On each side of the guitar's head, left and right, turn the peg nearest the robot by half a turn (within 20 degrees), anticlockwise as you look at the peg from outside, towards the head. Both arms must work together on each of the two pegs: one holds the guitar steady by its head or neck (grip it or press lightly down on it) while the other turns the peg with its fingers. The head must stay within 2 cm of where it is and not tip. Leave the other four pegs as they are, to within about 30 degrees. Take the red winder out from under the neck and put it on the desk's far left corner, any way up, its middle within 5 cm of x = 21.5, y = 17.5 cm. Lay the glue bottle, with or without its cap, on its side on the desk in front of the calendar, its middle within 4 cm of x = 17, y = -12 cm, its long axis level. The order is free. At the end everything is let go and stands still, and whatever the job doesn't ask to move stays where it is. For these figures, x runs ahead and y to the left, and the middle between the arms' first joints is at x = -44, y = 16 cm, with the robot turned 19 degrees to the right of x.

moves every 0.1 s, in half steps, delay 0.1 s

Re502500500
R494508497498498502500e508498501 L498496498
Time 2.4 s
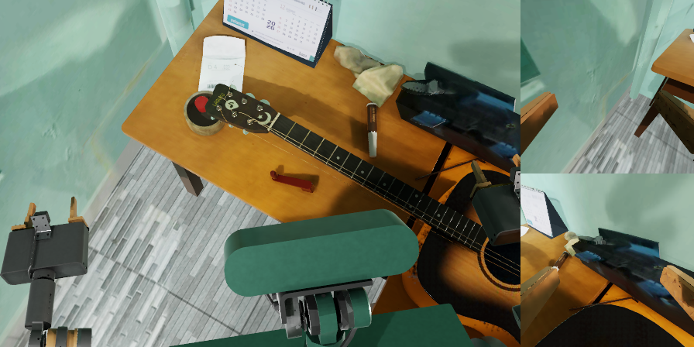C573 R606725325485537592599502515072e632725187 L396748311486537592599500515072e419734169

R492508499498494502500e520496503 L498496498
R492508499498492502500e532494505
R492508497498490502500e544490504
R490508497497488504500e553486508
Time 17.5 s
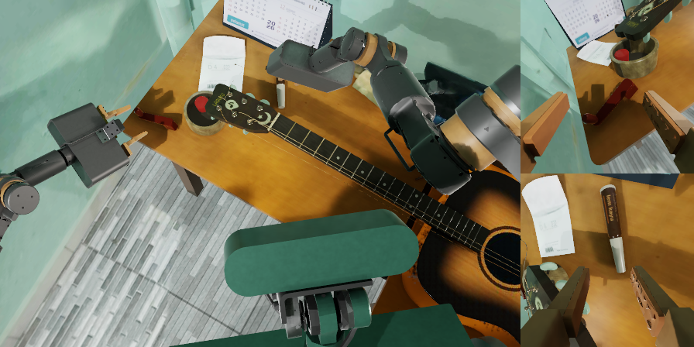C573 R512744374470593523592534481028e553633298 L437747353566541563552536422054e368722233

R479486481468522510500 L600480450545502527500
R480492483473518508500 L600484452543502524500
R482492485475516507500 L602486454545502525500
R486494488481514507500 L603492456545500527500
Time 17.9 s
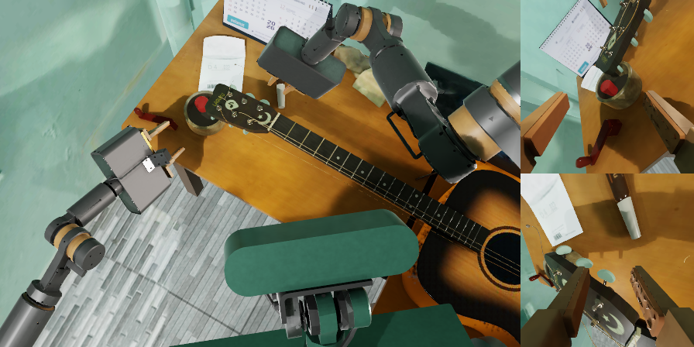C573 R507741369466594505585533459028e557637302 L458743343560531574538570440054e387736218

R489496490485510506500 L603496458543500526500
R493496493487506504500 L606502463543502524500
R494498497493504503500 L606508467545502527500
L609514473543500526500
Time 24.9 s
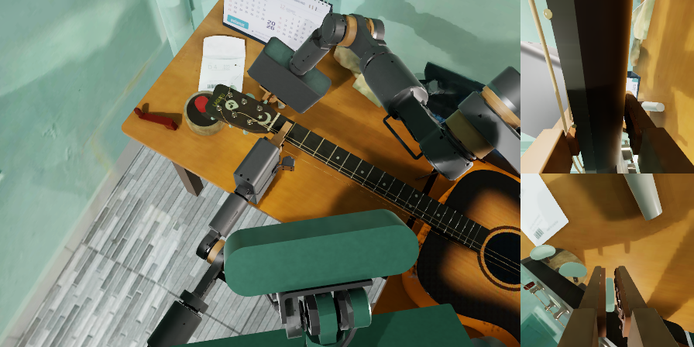C573 R501752366463593497580530448006e562653307 L513744349555500584503600498022e444738216

hold
hold
R498498500506500513495
R498498500514500526495
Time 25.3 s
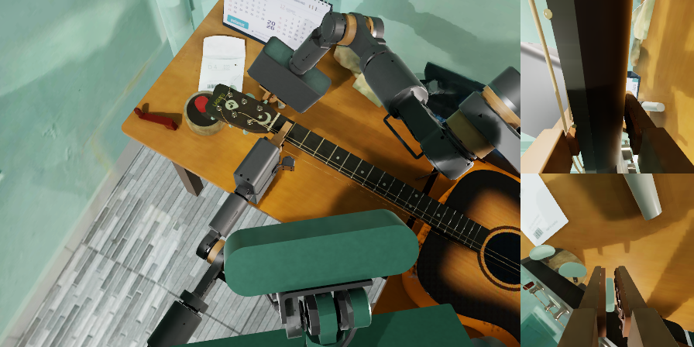C573 R501752366463593497580530448006e562653307 L513743349555500584503600498022e444738216

R499498496517500535495
R496498497518498541495
R496496499522498546495
R500496500523500548495
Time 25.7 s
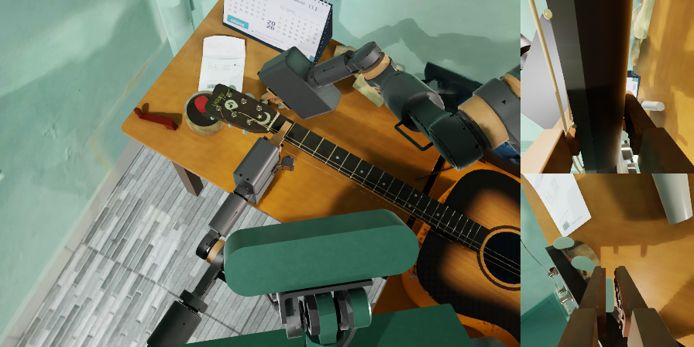C573 R501752367437577510568560457006e563643308 L513743349555500584503600498022e444738216

R500498500525498550495
R500498502525498550495
R500498502524498546495
R500500500522498544495
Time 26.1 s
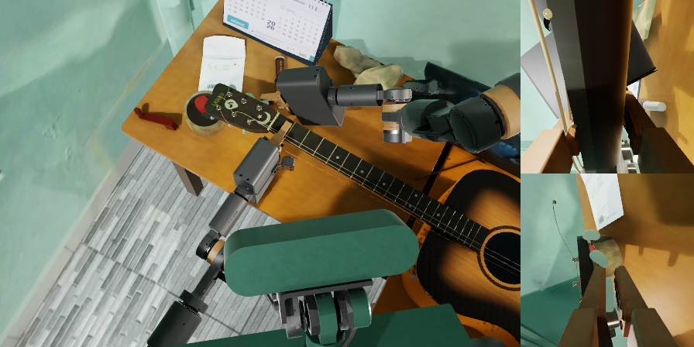C573 R500751367414547521541587474006e572651314 L513743349555500584503600498022e444738216

R502502500519498537495
R502502500516496531495
R502502500510498516495
R502504500
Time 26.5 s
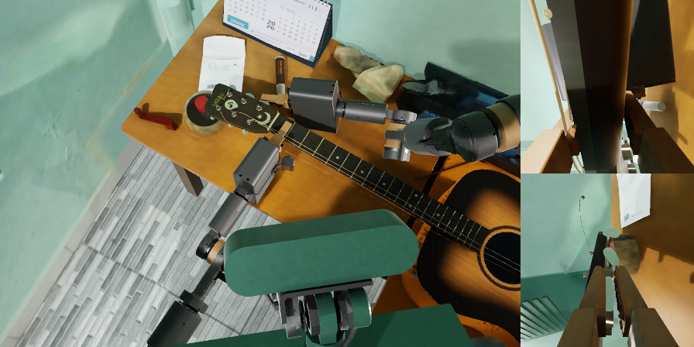C573 R500751367405522524519597487006e578667316 L513743349555500584503600498022e444738216

hold
hold
hold
R502498502500498502540 L500500500500500500515
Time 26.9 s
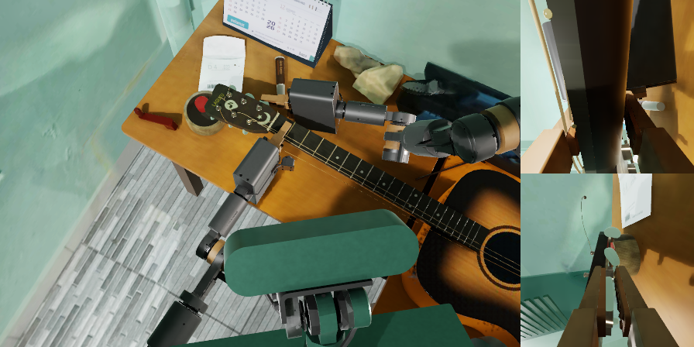C573 R500751367405521524518598488006e578668316 L513743349555500584503600498022e444738216

R502498500500500502540 L498500500500500500515
R514496500497502493540 L490500484500500500508
R524492499492500487540 L482500471
R537474497494498473532 L463502448503500508500
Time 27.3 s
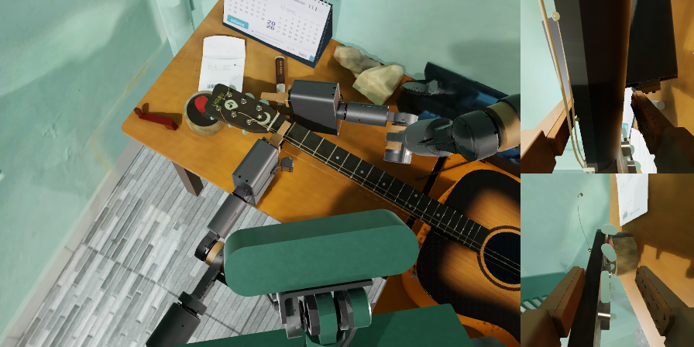C573 R501750366406524523521597486041e578663316 L511743347555500584503600498037e442739214

R550466491495496461521 L447504434508500515500
R550446487504488456509 L452510455518502531500
R549440483513484451500 L460508482526504546500
R541444482521480452500 L466506499527504550500
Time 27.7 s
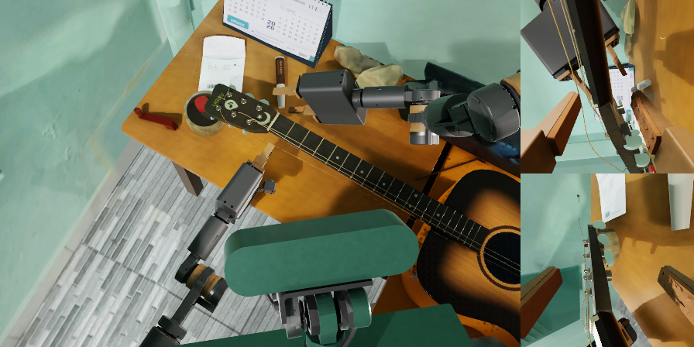C573 R511743363416551518550586488068e573640314 L502744337555502583485599507037e433741205

R536452475524476457500 L469504506527504550500
R529466470529474464500 L471506508527504550500
R523476469533470468500 L471504508529502551500
R517490466534468473500 L470506510529502551500
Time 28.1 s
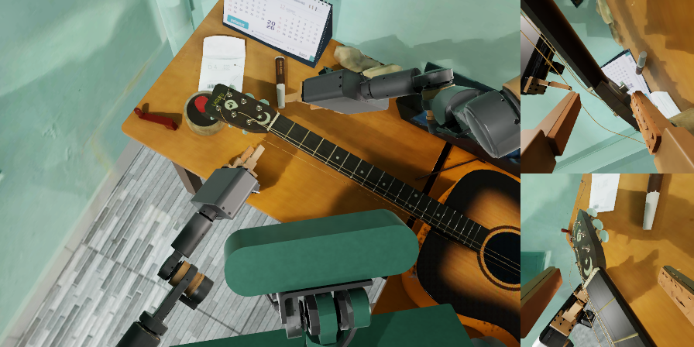C573 R518735357432571517573566515068e563621302 L496745338556506582450582528037e423743208

R513496465538466477500 L472510510527504550500
R509500463537466479500 L474510512525504548500
R507500463535466479500 L478510513526504544500
R508502461535466479500 L482510512523502538500
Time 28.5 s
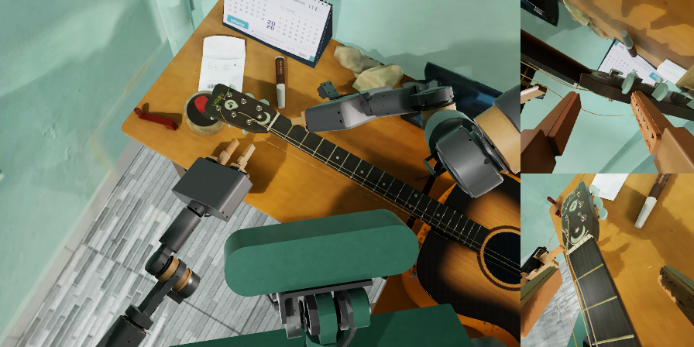C573 R522734349441578522575543550068e553617290 L490746341556509583427552544037e416743211

R509502463537466479500 L484512510518502533500
R507504467533468480500 L486508510514502526500e478498513
R504504470531470482500 L489506508513502522500
R495516479526474486500 L491504505508500515500
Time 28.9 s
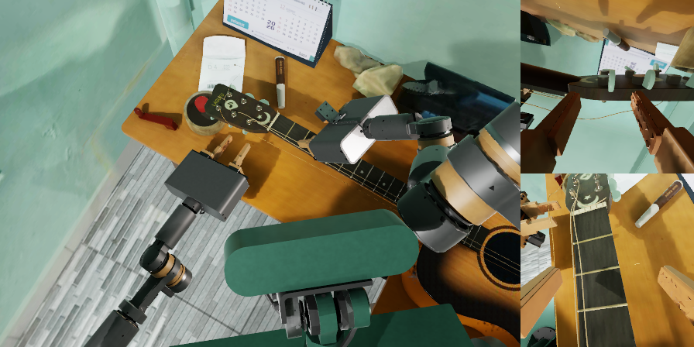C573 R524735342447580529564515576068e543618278 L487748343555511583418527551037e413742213

R488528486522478489500 L493502503505500511500
R480534499511488493500
R475536508e508512525
R479526509e516504533
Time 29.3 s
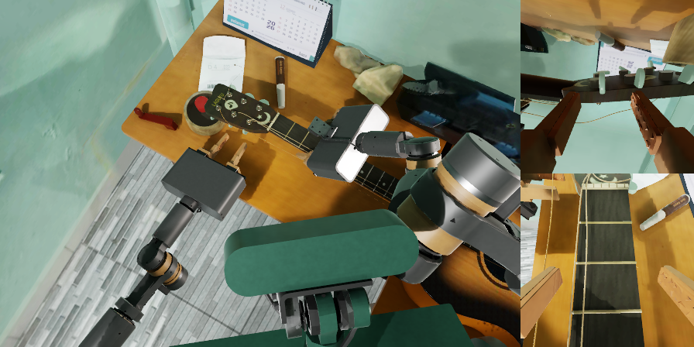C573 R522741340449580533554499584068e538624273 L486749343554512583417520551037e411742214

R485518506
R491510505
R496502501
hold
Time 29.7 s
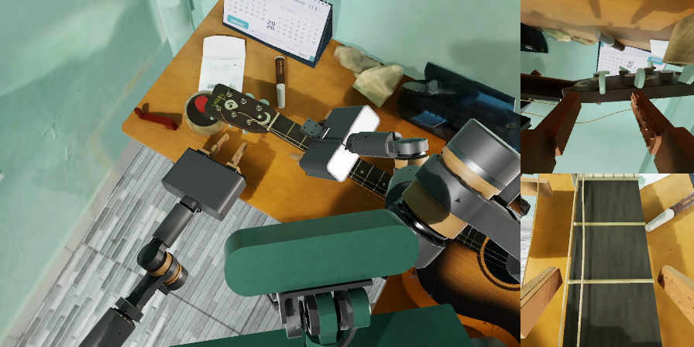C573 R519744341449580533554500584068e539624276 L486749343554512583417520551037e411742214

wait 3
R498500500500500502495 L507502507500500500495
R498500500500500500495 L514504512500500500495
R500500500500500500493 L514502514502500500493
R500500500500500500493 L512500516502500500493
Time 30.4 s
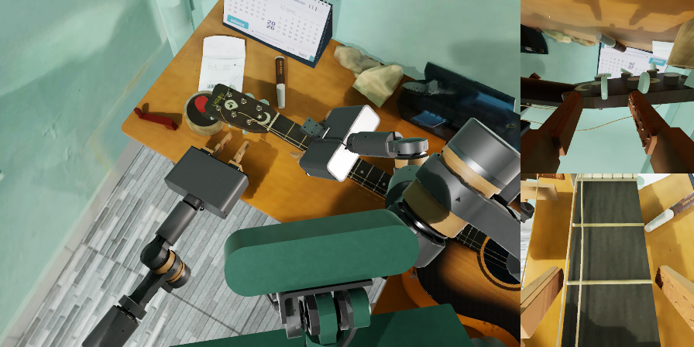C573 R519744342449580533554500584063e540624277 L488750345554512583417520552032e413742216

R500500500500500500493e510492512 L510502514500500498493
R500500502500500500493e512490514 L508500511500500500493
R500500502500500502493 L505500511500500500493
R498500500500500500493 L505500509500500500493
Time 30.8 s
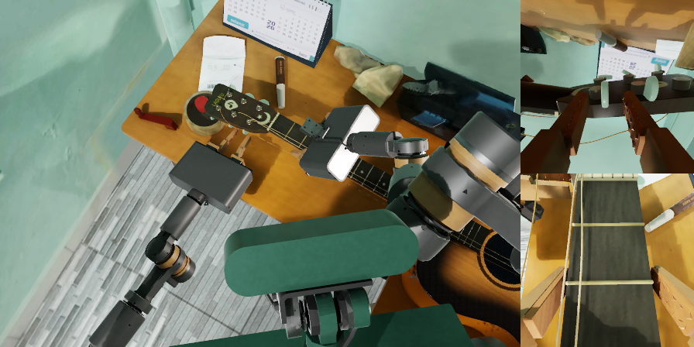C573 R519744342449579533554500584053e541624278 L489750347554511583417520552023e416742217

R500500500500500500493 L503500505500500500495
R500500500500500500493
R500500500500500500493
R500500498500500500493
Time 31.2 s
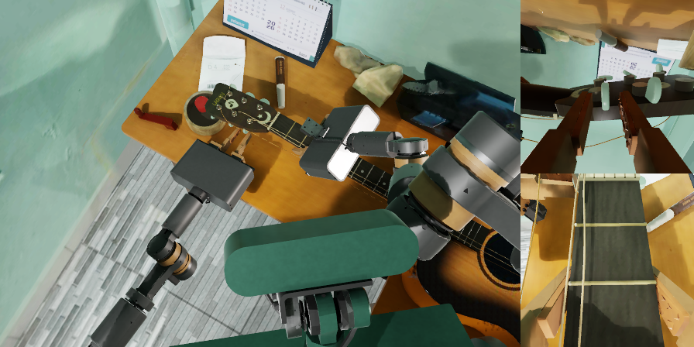C573 R519744342449579533554500584045e541623278 L490750348554511583417520552019e417742218

R500500500500500500493
R498500500500500500495
R500500500500500500495
R500500500500500500507 L500500500500500500495
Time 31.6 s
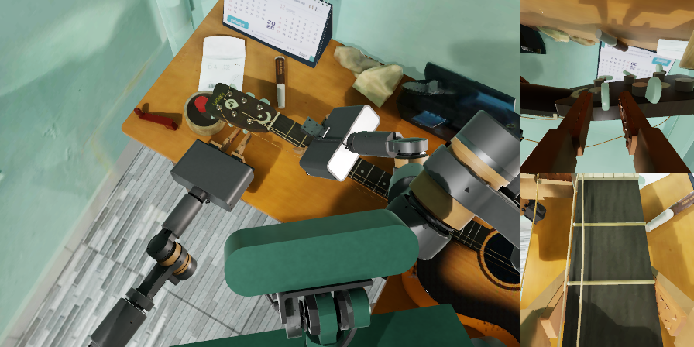C573 R520744342449579533554500584043e541623278 L490750348554511583417520552019e417742218

L502500502500500500495
L502500502500500500493
L500500500500500500494
L500500500500500500495
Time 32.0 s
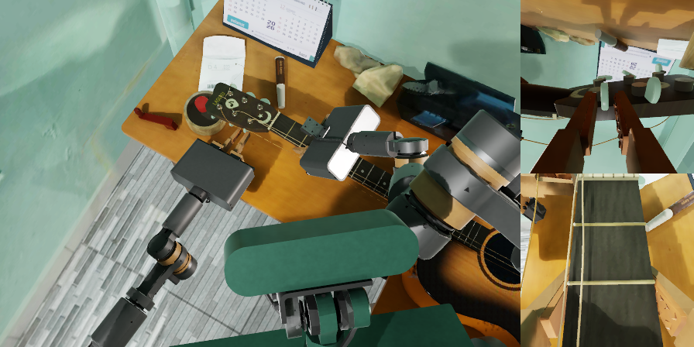C573 R520744342449580533555500584043e541623279 L490750349554511583417520552011e417742219

L500500502500498500495
L500500500500500500495
hold
hold
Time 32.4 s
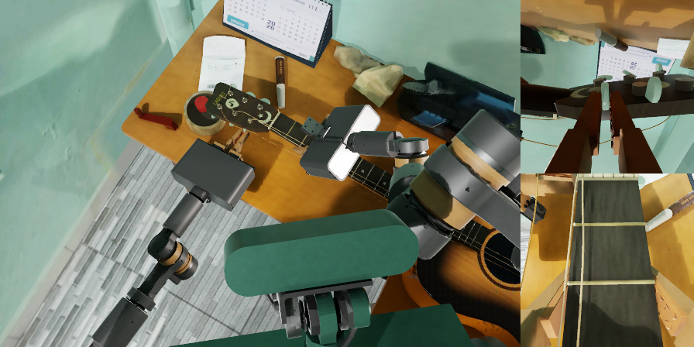C573 R520744342449580533555500584043e541623279 L490750349554511583416519552005e418742218

hold
L500500500500500500506
L500500500485496478500
L500500500472494458500
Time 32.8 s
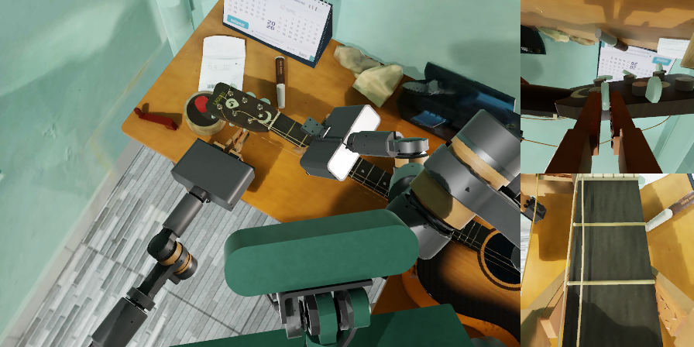C573 R520744342449580533555500584043e541623279 L490750349554511583417523551006e418742219

L500500500465492447500
L500500500462492440500
L502500500457492433500
L502500500455490431500
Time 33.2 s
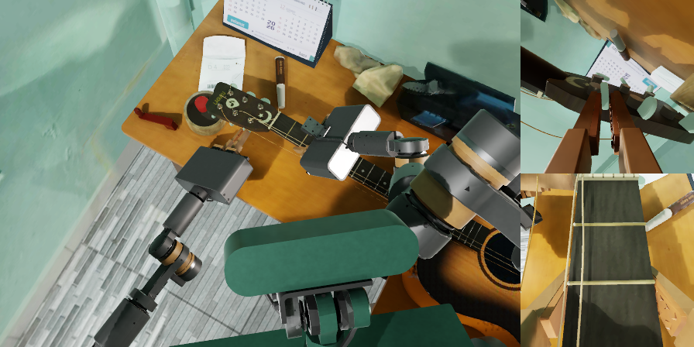C573 R520744342449580533555500584043e541623279 L491750349554511583434567534006e419742218

L500500500454490427500
L500500498450490422500
L500500500449490420500
L500500500447490420500
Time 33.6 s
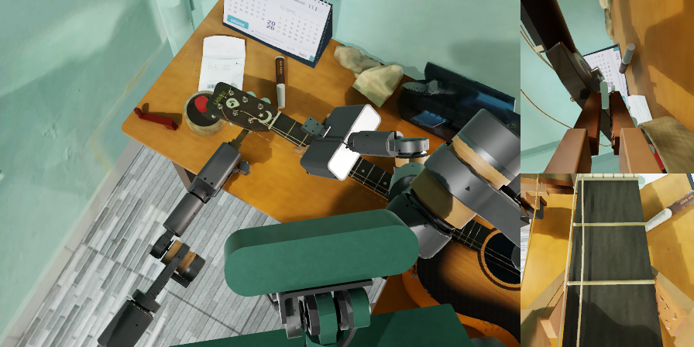C573 R520744342449580533555500584043e541623279 L491750349554511583474597504006e421742217

L500500500447488420500
L500500500447488420500
L500500500449488420500
L500498500450490422500
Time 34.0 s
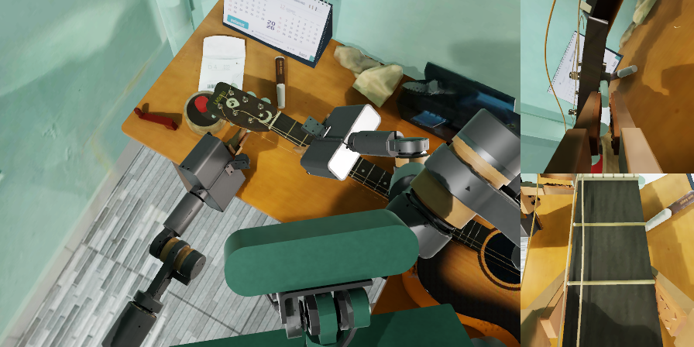C573 R520744342449580533555500584043e541623279 L491750349554512583542582461006e425742215

L500500500452490424500e513498496
L498500500454490427500
L500500500457490433500
L500500500460492438500
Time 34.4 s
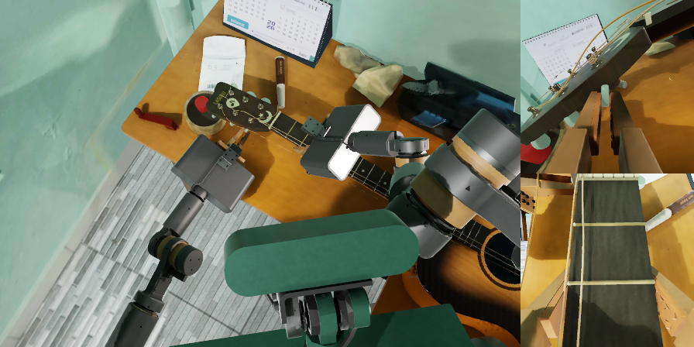C573 R520744342449580533555500584043e541623279 L491750349554511583579529445006e429741214

L500498500464492444500
L498498500467492451500
L498500500482496471500e510498497
L500500500497500493500e494502501
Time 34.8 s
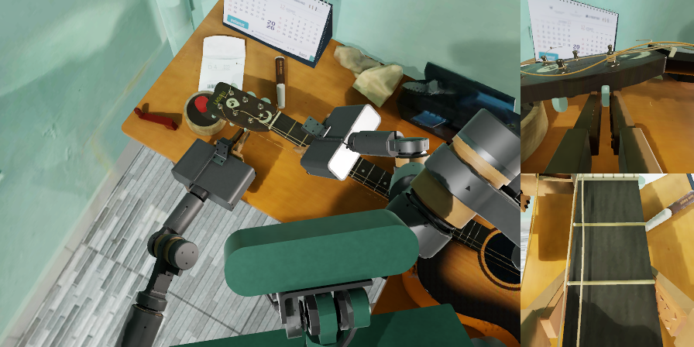C573 R520744342449580533555500584043e541623279 L491750349554512583584483448006e435741212

hold
hold
hold
R500500500500500500522 L500500500500500500516
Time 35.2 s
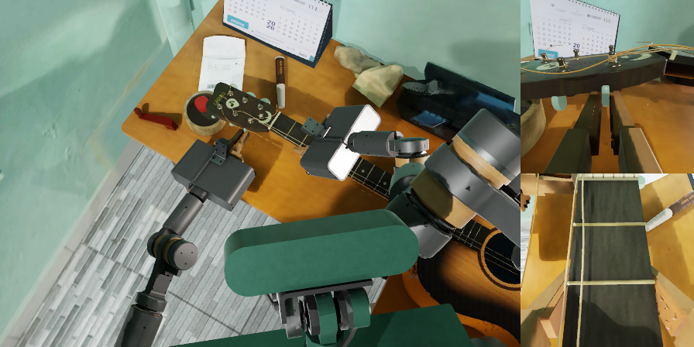C573 R520744342449580533555500584043e541623279 L490750349554512583584481448006e435741212

R500498500500500500522 L500500500500500500516
R509488495500500500515 L493498491500500500509
R516478490 L487496480
R522466485 L480498469
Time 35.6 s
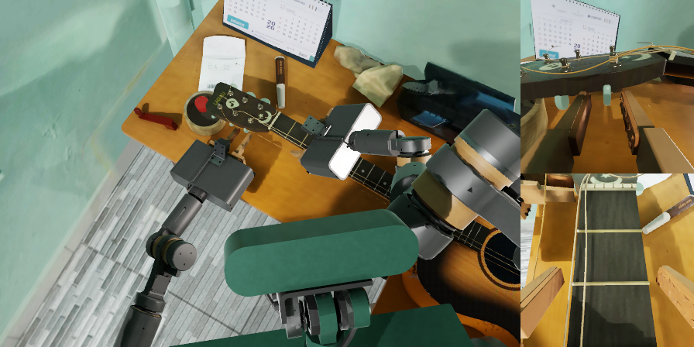C573 R520742342448579533554500584065e541622278 L489750348554511583584481449021e434741211

R527458484e512458490 L477498462
R524462487e513462492 L478500467
R520466491 L484500471
R515476492 L489500478
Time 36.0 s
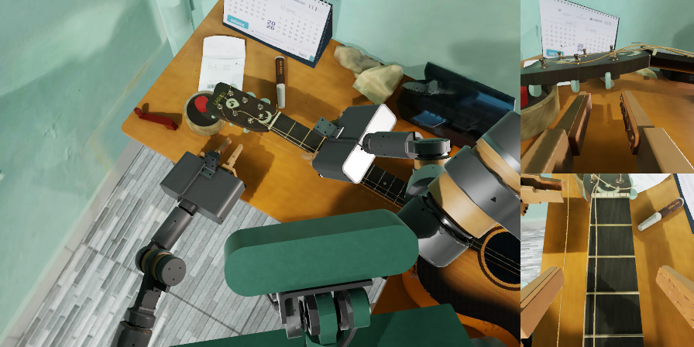C573 R525735338449579533554500584065e542615275 L485749341554511583584481449021e431741205

R509484493 L492500485
R505492497 L495500493
hold
hold
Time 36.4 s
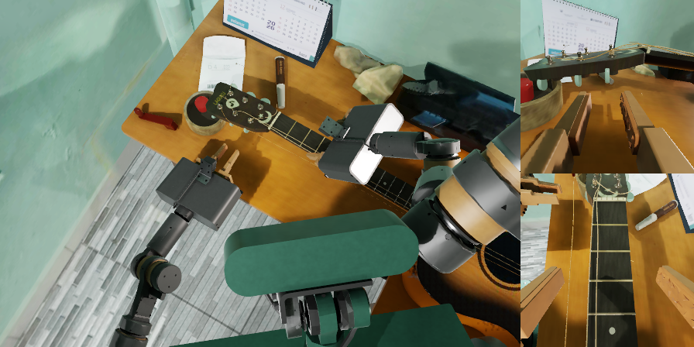C573 R527732337449579533554500584065e543613274 L484749339554512583584481449021e430741202

hold
hold
hold
hold
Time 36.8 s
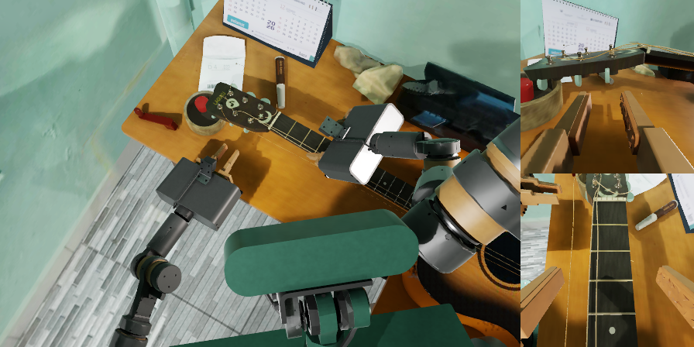C573 R527732337449579533554500584065e543613274 L484749339554512583584481449021e430741202

hold
hold
hold
hold
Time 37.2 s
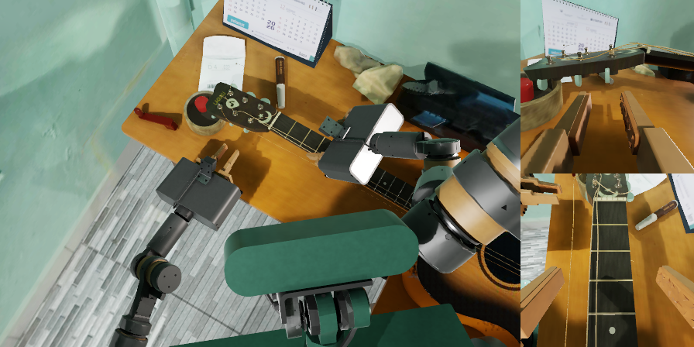C573 R527732337449579533554500584065e543613274 L484749339554512583584481449021e430741202

hold
hold
hold
hold
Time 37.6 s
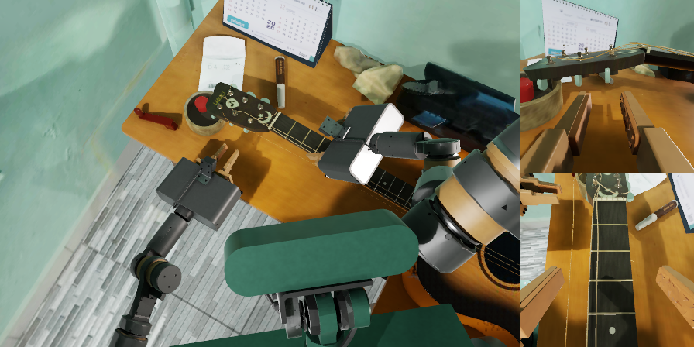C573 R527732337449579533554500584065e543613274 L484749339554512583584481449021e430741202

done
